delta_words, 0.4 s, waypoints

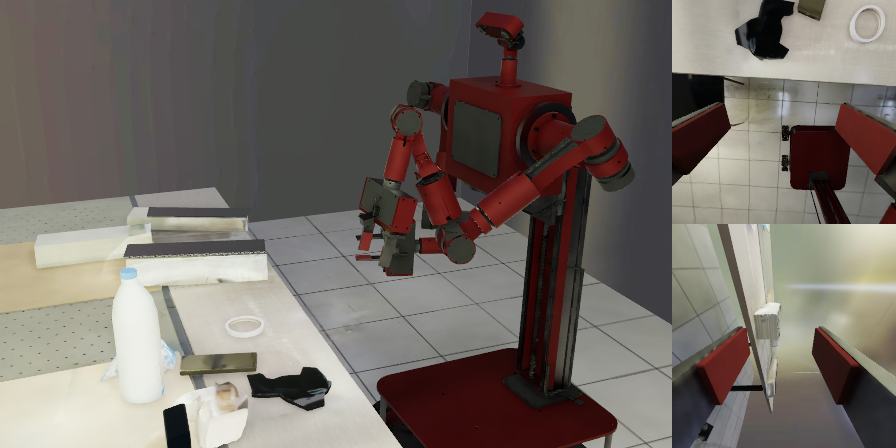R 68 781 1949, -99 -2 -12, 1 -100 0, 52. L 83 621 1522, -23 97 -10, -39 1 92, 92. Base. Head 0 45. Camera 875, 0 34 94, 100 0 0

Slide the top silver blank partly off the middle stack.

R right 0 tipaway 0 close 1 L right 0 tipaway 0 B516488500 E500499
